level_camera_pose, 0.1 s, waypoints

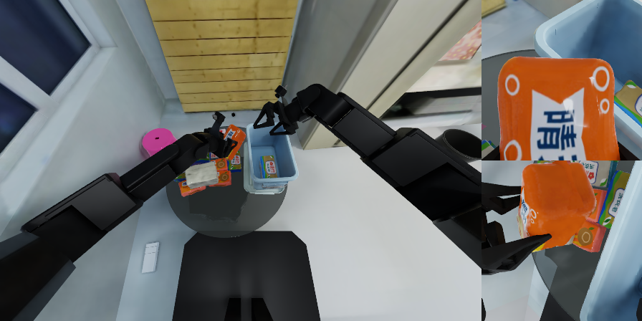R 82 391 352, -71 71 2, 68 67 28, 93. L -44 466 363, 58 57 59, 76 -10 -65, 59. Base. Camera 691, 0 86 51, 100 0 0
R521598338429571502568567528093 L489617341558557559576490435059 B500500500

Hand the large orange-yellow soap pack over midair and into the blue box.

R521597339425566500563572529096 L492614338566554552566491425039
